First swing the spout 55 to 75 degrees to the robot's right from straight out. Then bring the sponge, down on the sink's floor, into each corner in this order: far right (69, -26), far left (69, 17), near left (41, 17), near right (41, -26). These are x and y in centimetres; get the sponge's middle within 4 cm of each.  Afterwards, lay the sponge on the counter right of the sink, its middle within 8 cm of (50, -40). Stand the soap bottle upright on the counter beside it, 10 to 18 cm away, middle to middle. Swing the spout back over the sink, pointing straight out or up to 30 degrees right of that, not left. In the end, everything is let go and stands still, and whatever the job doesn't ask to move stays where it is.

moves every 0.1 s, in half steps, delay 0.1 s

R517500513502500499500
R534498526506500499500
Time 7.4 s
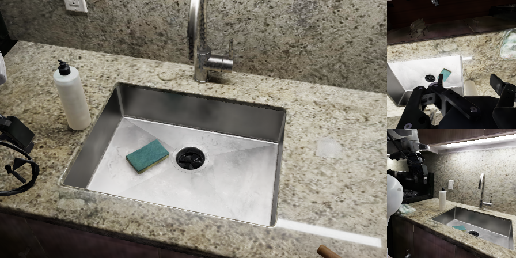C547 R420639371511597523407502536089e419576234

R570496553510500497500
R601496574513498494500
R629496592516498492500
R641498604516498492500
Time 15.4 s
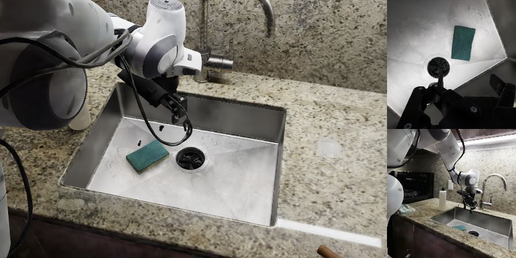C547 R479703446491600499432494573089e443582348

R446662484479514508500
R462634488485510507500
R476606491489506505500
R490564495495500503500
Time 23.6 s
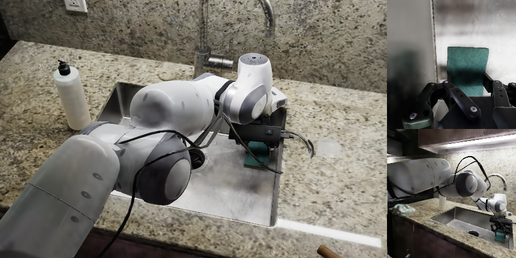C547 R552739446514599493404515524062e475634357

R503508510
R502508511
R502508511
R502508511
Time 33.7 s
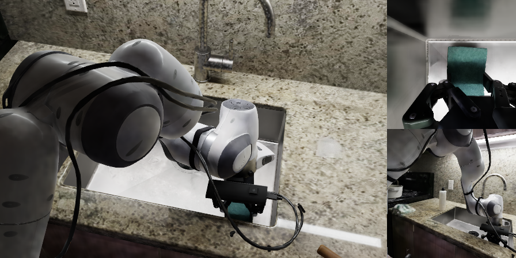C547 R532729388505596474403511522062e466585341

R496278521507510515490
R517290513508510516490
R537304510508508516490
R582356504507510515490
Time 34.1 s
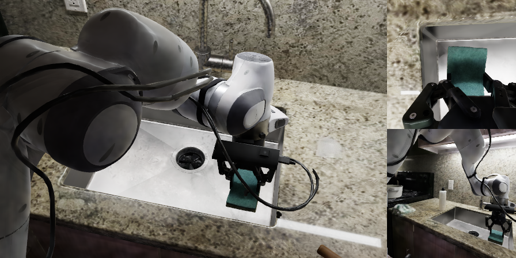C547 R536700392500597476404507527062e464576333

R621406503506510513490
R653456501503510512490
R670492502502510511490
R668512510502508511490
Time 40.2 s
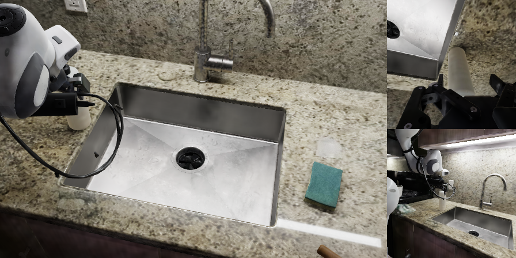C547 R424664429496590543400499494089e427555297

R503492498
R502492496
R502494496
R501494495
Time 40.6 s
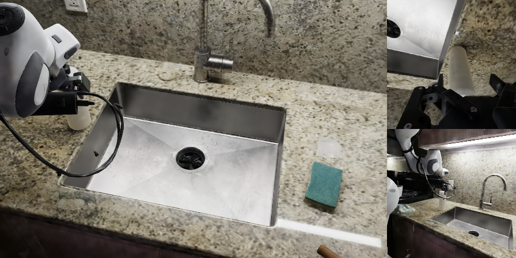C547 R425663429497590543400499494089e427555297

R501496495
R501498495
R500502493
R500504493
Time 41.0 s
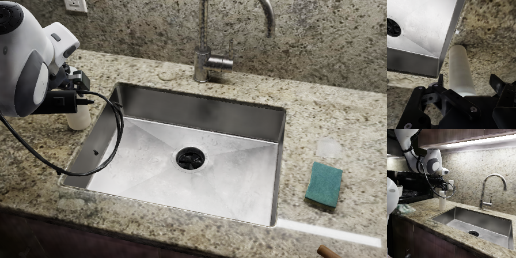C547 R425662429497590544400500494089e427555296

R500504493
R501502495
hold
hold
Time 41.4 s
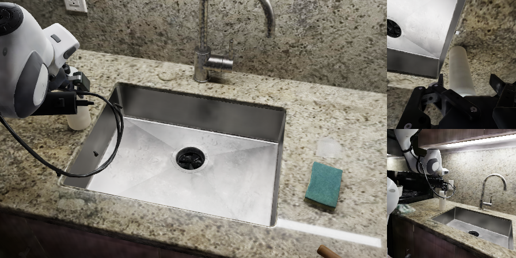C547 R425663429497590544400500494089e427555296

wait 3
R498502515
R498502532
R497500553
R495502573
R494506586
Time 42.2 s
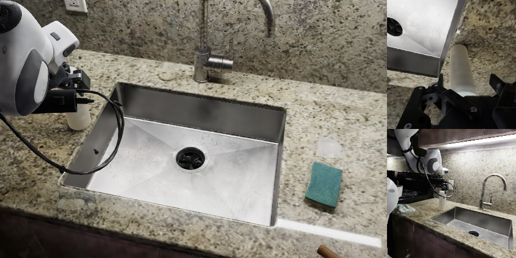C547 R425661431499590545400501495089e428555298

R492512591
R492514582
R492514571
R492512552
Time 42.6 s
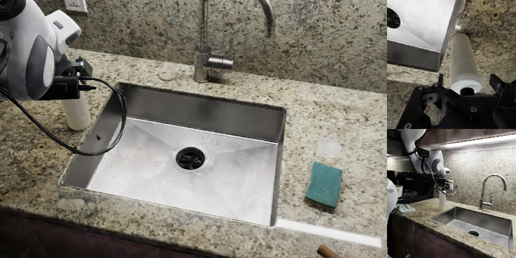C547 R425662441499589545400501495089e430556305

R494510536
R494508525
R495508519
R496508516
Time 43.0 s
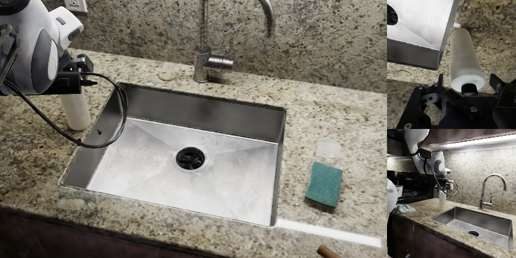C547 R424662443498589545400500495089e431557309

R495508515
R497508514498498501460
R497508511498500501460
R500506507500500500460
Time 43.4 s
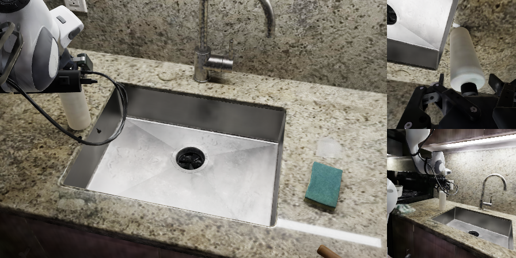C547 R424663445497590544400500494075e431558310

R499502503500500500460
R500500500500500500460
R501498497500500500460
R501498497500500500460
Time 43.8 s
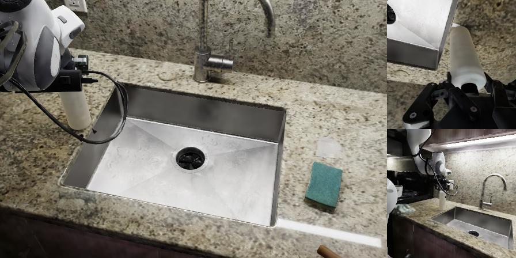C547 R424663446497590543400500494061e432558311

R501498497500500500460
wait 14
R501478497
R503458498
R530446496502504499490
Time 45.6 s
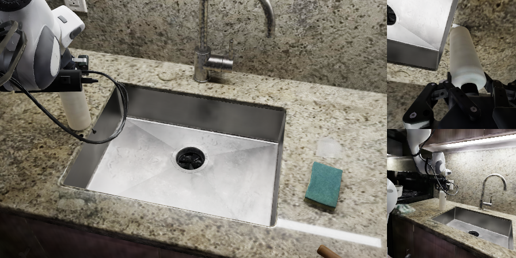C547 R424662445497591542400499495061e431558310

R559438497503508498490
R604446493503516498490
R638458488503522498490
R662472485502526499490
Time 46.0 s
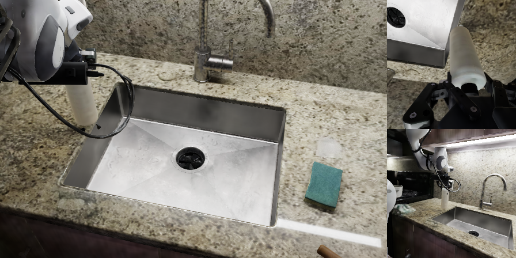C547 R436655443501590543400500503061e431557306

R670482483502528499490
R669490481502526499490
R665492482502526499490
R663494483502524499490
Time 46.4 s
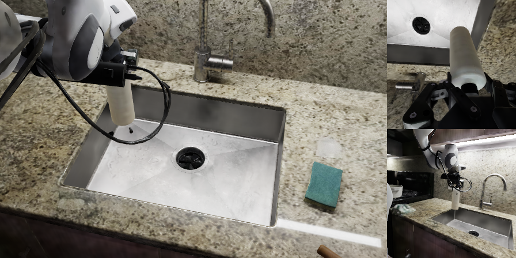C547 R463654440508590542402500519061e434556304

R662494485503524501490
R665494491503524501490
R667496497502524499490
R670498502502524499490
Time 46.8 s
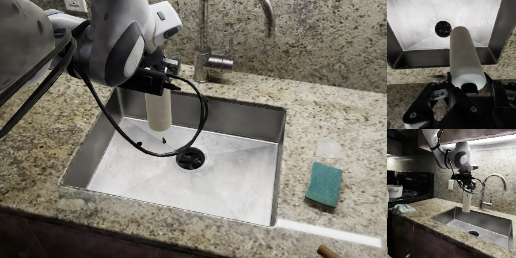C547 R488653434514590540406500533061e438556305

R672502505502524499490
R676504508502524499490
R678504508501524497490
R680504507501524497490
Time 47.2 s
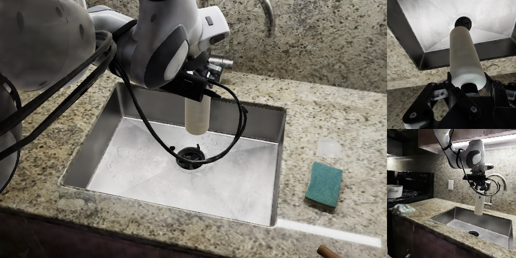C547 R513652430519590538411499546061e443558308

R681504509501524497490
R683504508501526497490
R685506507501526497490
R686508509499526498490
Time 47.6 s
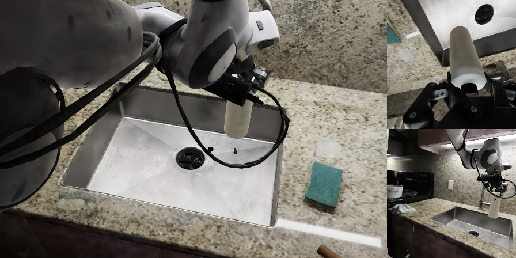C547 R538652427525590535419499558061e452562314

R687510510499528498490
R688514512501526497490
R689518514501524497490
R679524513501522497490
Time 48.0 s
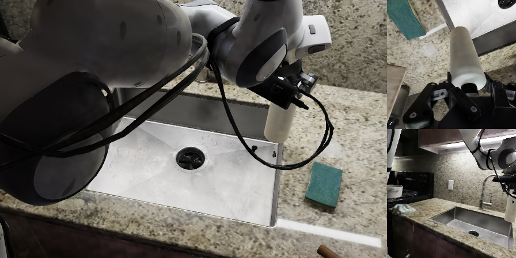C547 R563653423529590531427500568061e462568321

R671528515502520499490
R636534520501514497490
R606540524501510497490
R569548528501506497490
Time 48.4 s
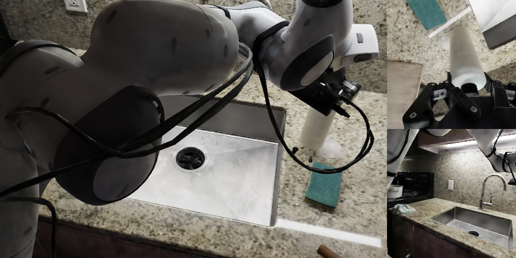C547 R583656420531591529433500574061e472576326

R544552530
R527552526
R521550522
R520534521503500493490
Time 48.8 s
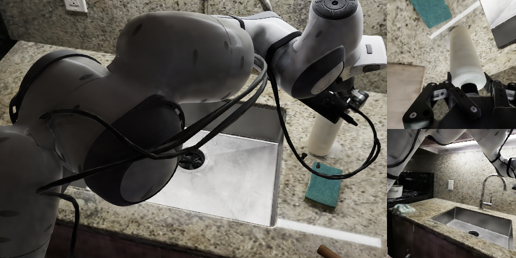C547 R587663422530591528434499575061e476580329

R519524519503500493490
R517524520503500493490
R516524518501500495490
R516524518501500495490
R516524518501500495490
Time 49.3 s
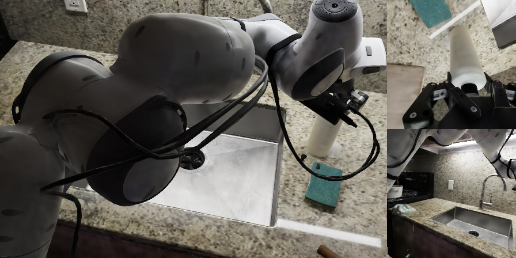C547 R587663422531591528434499575061e476581330

R515524517
R510524513
R505524509
R504524507
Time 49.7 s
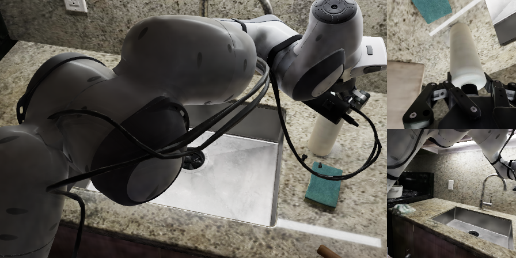C547 R589663423532590529434499575061e477582330

R501524506
R501524506
R500524504
R500514504499500498528
R499502503499500498528
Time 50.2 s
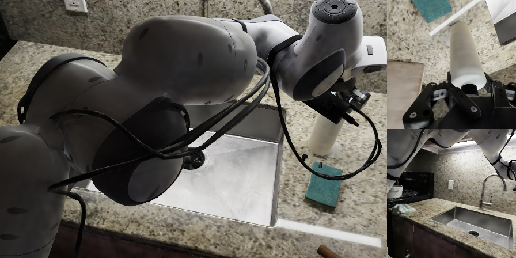C547 R589663424532590529434499575061e477582330

R485492491499500498528
R470478478499500498521
R445458456499500498511
R422440437
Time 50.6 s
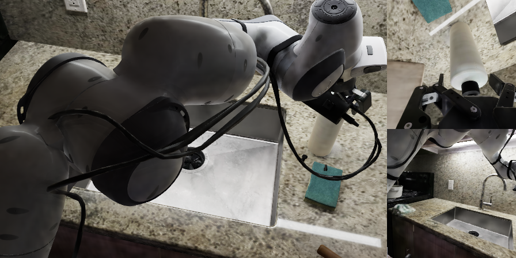C547 R588662423533590530434499575089e475580329

R397424439501492497500
R382416448502486496500
R368412487508468490500
R361414526513452487500
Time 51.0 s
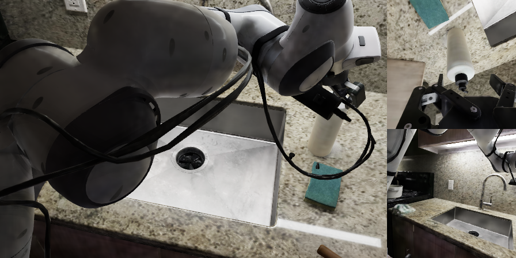C547 R577650419533588533431499572089e467571322

R361420557518442484500
R371428569519436481500
R394446572516434483500
R414460574511434487500
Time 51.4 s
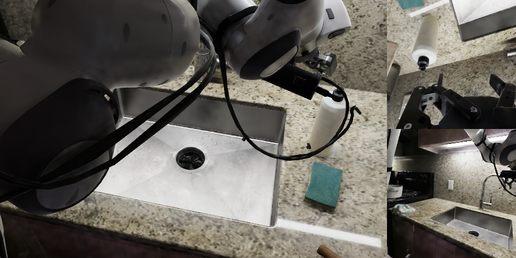C547 R558638432525581552412497547089e460565317

R436482579508432490500
R451496589506430494500
R473508601502444496491
R491518608501460497491
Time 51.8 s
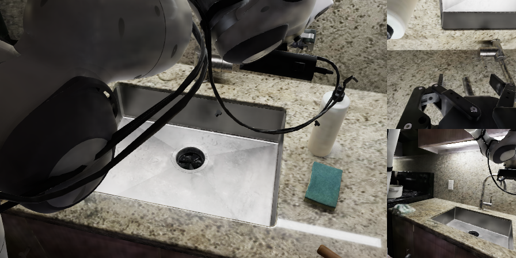C547 R548635444511578561402500518087e462567319

R503526616502476499483
R506532618500486500490
R509532602499490498487
R509528591497494499495
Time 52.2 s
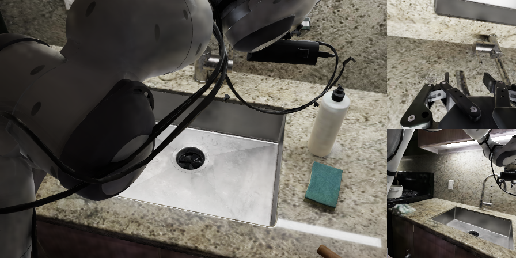C547 R548639459505577564400500509069e469574326

R507518561497496499480
R506508536495498499484
R504502518495498499460
R502500508495500499460
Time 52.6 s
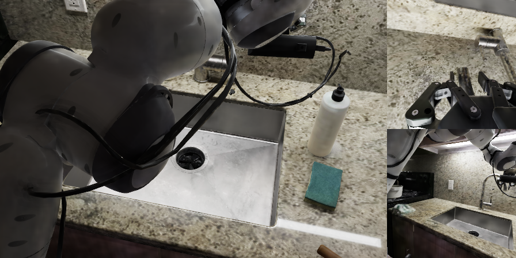C547 R549641466505576564400500508048e472580332

R498500504493500500460
R497504502493500500460
R486504485495502499470
R475504466497506502475
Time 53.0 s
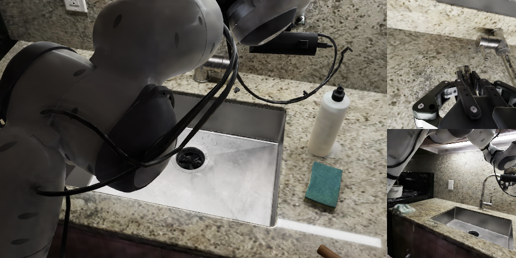C547 R550640466505578563400501507026e472580332

R457504444498510501475
R440504422498514501475
R422504407498516504490
R405504398498516504490
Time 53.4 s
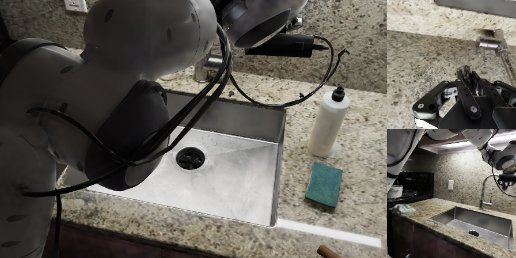C547 R547640462509577563401502512025e468576329

R392504400498516504490
R383504405498516504490
R374502416500516504490
R365502425500516504490
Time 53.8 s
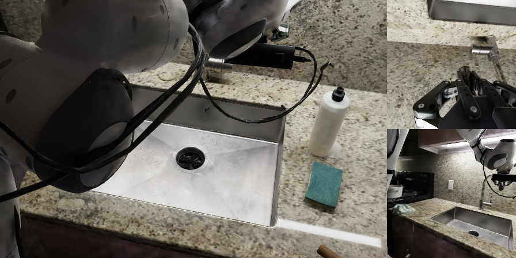C547 R538640453513578561402502519024e460567322

R360502440500516504490
R354502453500516504490
R359502464499512503490
R364502477500508500490
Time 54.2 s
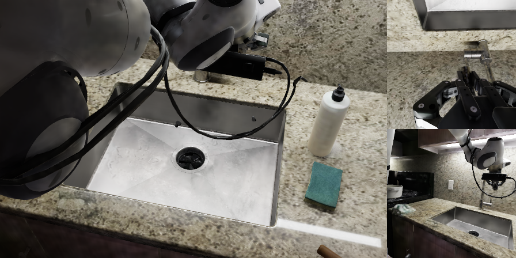C547 R527640446519578559404500529024e451562316

R389502488
R411502496
R431500502
R443500507
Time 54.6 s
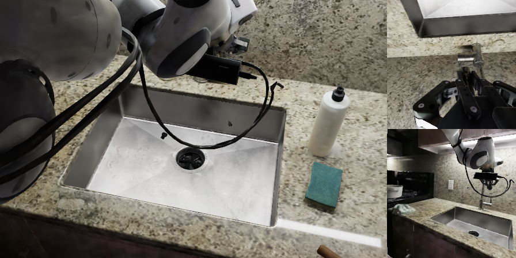C547 R519641444520579558405501532024e447560312

R450500507
R451500509
R451500509
R451500509
R450500507503496501540
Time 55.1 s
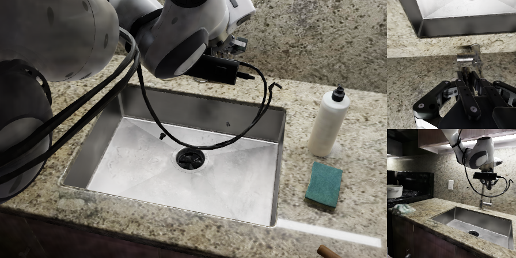C547 R519641444520579558405500532024e446559312

R450500507503496501540
R447494490501500502540
R451486466498504501540
R451472431492512502540
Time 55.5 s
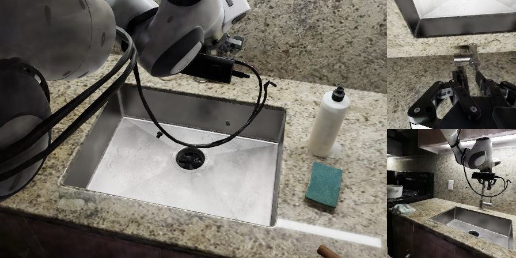C547 R515640445519579559405499532052e445559311

R452462398488516503536
R451456373486520504527
R452456360483520503517
R460466372485518502508
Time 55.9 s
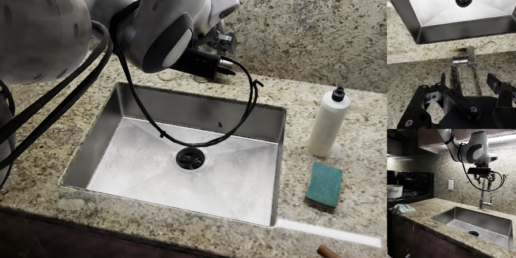C547 R510634436521582553408498540089e439556303

R467478389487514501500
R478494417493510500500
R486506443495506499500
R491514459
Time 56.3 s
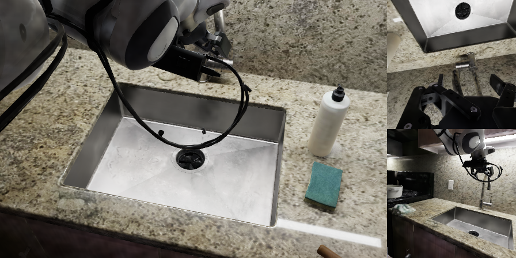C547 R506629426523584549411498545089e432555295

R495516468
R496514470
R495512473
R495508477
